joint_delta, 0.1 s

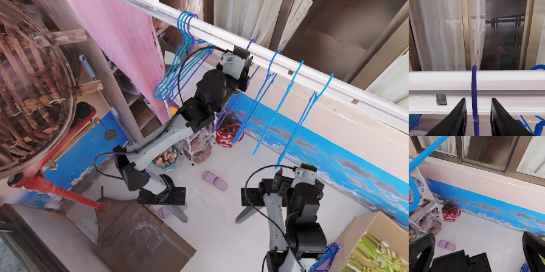R joints 0 5 66 -91 16 3, 25 -277 1312, 84 -28 -47, -27 -96 9, 98. L joints -53 82 91 -1 -22 4, 315 -90 1552, 85 -52 12, -52 -85 -2, 29. Camera -199 15 2034, 45 3 -89, 2 -100 -2

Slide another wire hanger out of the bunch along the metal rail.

R500500500500500500501 L500486496512491498501
